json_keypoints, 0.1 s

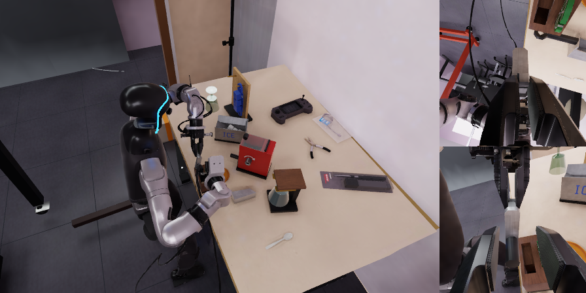R 176 -92 186, -4 97 -25, 97 -3 -25, 36. L 171 -29 176, -21 -64 -74, 97 -2 -26, 10. Camera 29 -636 965, 23 60 -77, 93 -36 0
{"right": {"points": [180.9, -207.9, 216.6, 149.3, -91.1, 193.2, 203.4, -92.7, 179.0]}, "left": {"points": [196.6, 47.5, 264.9, 185.3, -29.4, 172.3, 156.6, -28.7, 180.0]}}

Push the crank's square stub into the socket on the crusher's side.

{"right": {"points": [176.0, -193.5, 212.9, 144.3, -76.9, 189.0, 198.5, -78.5, 174.8]}, "left": {"points": [196.6, 47.5, 264.7, 180.6, -29.3, 173.4, 161.3, -28.8, 178.5]}}
